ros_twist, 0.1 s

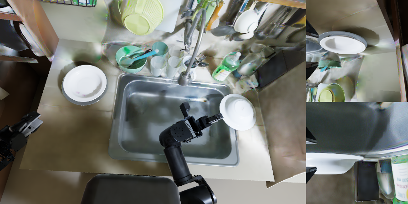R 448 -407 15, 45 -88 -14, 6 -13 99, 39. L 320 370 152, 86 -37 -34, 31 -13 94, 40. Camera 150 3 847, 38 -8 -92, 7 -99 12

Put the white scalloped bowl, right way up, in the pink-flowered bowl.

right_twist: {linear: {x: 0.007, y: -0.035, z: 0.003}, angular: {x: 0.00, y: 0.00, z: 0.00}}
right_gripper: {position: 0.040}
left_twist: {linear: {x: 0.000, y: 0.000, z: 0.000}, angular: {x: 0.00, y: 0.00, z: 0.00}}
left_gripper: {position: 0.040}
